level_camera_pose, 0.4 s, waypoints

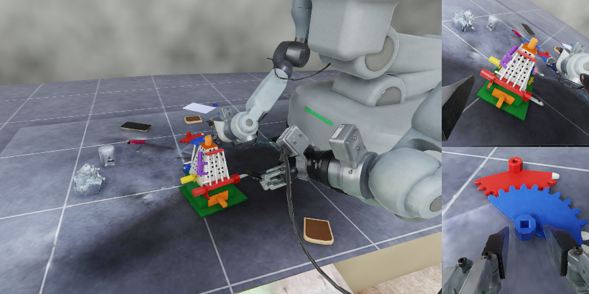R -65 563 1082, -50 57 65, 79 0 61, 38. L 83 311 536, -63 27 73, 61 -41 68, 101. Camera 584, 0 48 88, 100 0 0
R484641521450557565579500561038 L521578384437527573561459568101

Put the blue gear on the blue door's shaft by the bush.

R483642522451557566580499560000 L521578384437527573560458568101
